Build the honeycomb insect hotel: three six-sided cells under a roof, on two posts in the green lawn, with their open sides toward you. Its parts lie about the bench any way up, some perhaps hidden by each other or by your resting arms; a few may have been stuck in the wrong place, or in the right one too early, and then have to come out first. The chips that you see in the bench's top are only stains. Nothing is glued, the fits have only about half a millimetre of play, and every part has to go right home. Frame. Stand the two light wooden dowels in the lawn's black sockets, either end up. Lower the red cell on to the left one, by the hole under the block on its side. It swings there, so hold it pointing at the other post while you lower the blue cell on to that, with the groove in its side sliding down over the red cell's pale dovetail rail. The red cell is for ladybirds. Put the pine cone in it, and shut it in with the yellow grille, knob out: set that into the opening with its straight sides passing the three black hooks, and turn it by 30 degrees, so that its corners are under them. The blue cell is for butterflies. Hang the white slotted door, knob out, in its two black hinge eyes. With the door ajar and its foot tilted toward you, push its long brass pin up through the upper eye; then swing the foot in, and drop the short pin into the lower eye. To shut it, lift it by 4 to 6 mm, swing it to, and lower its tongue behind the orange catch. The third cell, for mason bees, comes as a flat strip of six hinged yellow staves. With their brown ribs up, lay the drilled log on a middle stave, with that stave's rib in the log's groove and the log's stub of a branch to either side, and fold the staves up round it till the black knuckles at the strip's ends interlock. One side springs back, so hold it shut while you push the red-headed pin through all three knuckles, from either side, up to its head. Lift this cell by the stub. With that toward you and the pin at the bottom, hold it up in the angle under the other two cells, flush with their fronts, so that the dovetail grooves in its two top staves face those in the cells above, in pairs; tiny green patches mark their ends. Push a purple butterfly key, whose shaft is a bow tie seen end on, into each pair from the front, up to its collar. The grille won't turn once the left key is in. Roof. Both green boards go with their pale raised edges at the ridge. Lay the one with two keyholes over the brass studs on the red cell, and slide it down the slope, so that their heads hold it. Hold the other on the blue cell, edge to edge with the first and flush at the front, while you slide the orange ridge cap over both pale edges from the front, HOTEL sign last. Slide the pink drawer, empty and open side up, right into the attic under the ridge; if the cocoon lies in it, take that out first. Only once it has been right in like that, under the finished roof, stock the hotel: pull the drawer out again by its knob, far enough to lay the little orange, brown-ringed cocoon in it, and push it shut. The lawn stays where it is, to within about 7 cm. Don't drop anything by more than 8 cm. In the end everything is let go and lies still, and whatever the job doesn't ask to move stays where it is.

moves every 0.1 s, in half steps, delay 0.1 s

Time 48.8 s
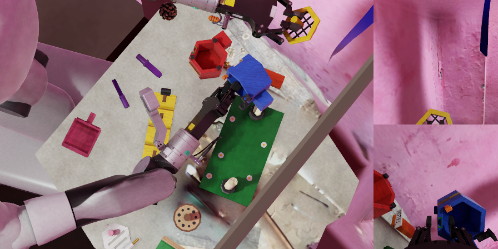C580 R525802325564492576530411465029e412786248 L548734334596510473473502404013e462777408

R510500511
R506500506
hold
R499500498500500500470
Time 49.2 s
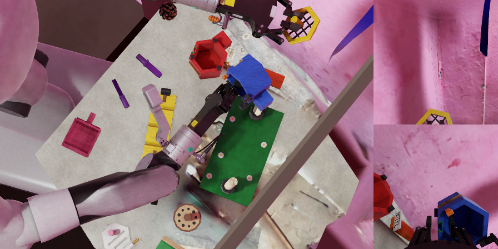C580 R527802327564492576530411465029e413786249 L548734334596510473473502404013e462777408

R499500498500500500470
R500500500500500500482
R500502500500500500492
R500502500500500500492
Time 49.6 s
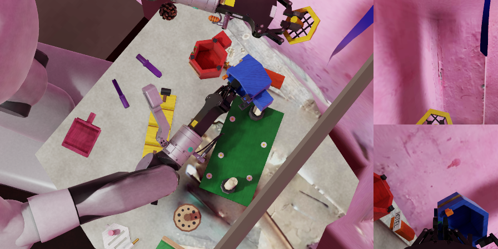C580 R527802327564491576530411465008e413786249 L548734334596510473473502404013e462777408

R499502498500500500492
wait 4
R500494500
R500488500503500501492
R500486500
R501484502
R500480500504500501492
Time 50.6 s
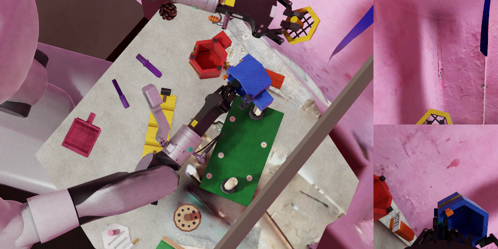C580 R527801327564492576531412465008e413786249 L548734334596510473473502404013e462777408

R500480500
R500480500
R500482500
R500484500
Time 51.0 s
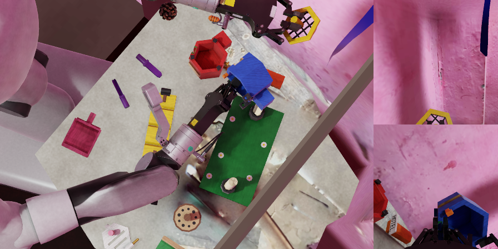C580 R527798327564491576531412463008e413786248 L548734334596510473473502404013e462777408

R500484500
R500482500
R500482500
R500482500
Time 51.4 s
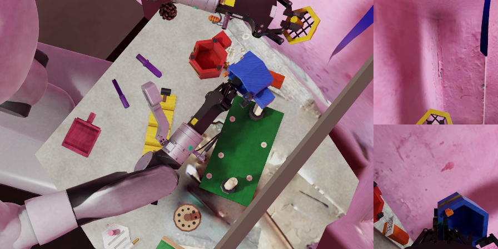C580 R527796327564491576531412463008e412786247 L548734334596510473473502404013e462777408

R502480499
R502482499
R500482500
R500480500
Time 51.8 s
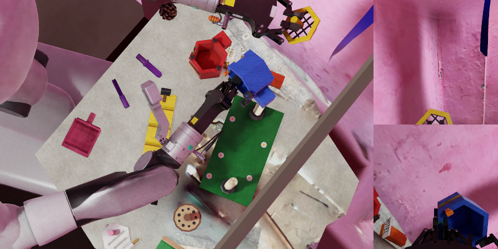C580 R527794327564491576531412463008e412786247 L548734334596510473473502404013e462777408

R500482500
R502488499
R502492499
R502492499
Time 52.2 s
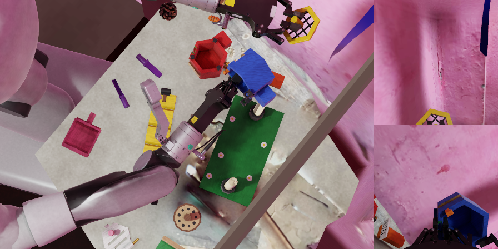C580 R527792327564491576531412463008e412786246 L548734334596510473473502404013e462777408

R502492499
R502492499
R500494500
hold
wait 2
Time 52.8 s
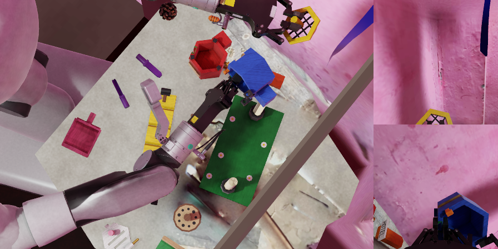C580 R527791327564490576531412463008e411785246 L548734334596510473473502404013e462777408

hold
R476496481499502503492
R453492464498502507492
R458500466496502508492
R469500477493504515492
R471496483489504523492
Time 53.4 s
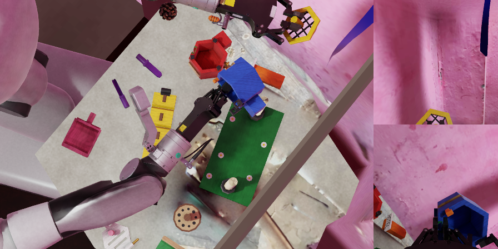C580 R520790321566496575535413464008e405784240 L548734334596510473473502404013e462777408

R471494483487506528492
R476494485484508531492
R476494487483506529492
R478494487485506529492
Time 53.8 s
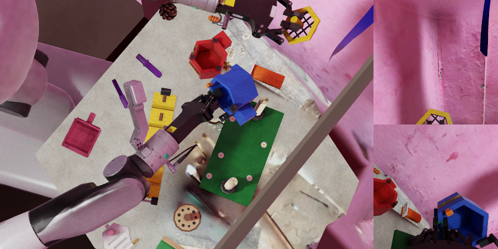C580 R515790318568519571552420471008e400782234 L548734334596510473473502404013e462777408

R480496486485506529492
R481498488485506529492
R483500487485508529492
R481502488485508529492
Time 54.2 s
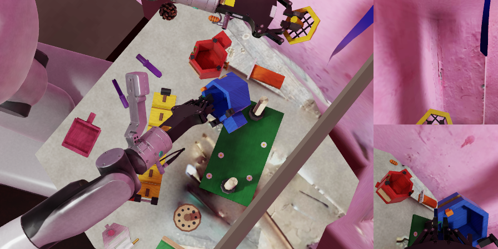C580 R511791315564543563569431476008e403778230 L548734334596510473473502404013e462777408

R481508490485506529492
R481510490485506531492
R483512489485506531492
R484514491485506529492
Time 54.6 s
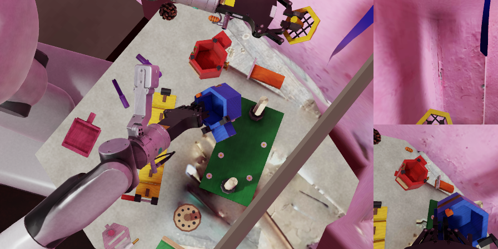C580 R506794311555564554582447479008e410775229 L548734334596510473473502404013e462777408

R485520488485508529492
R485522488485508529492
R485526488483506529492
R485528488483506529492
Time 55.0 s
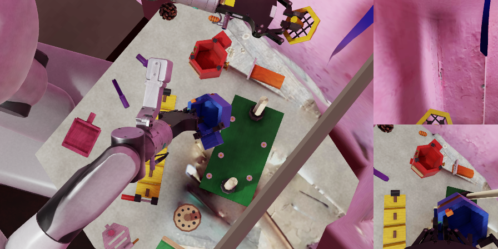C580 R501800309540581543591466479008e419770229 L548734334596510473473502404013e462777408

R486530486485506529492
R486534486485508531492e552446496
R486540486484508531492e552442498
R490538478480506528492
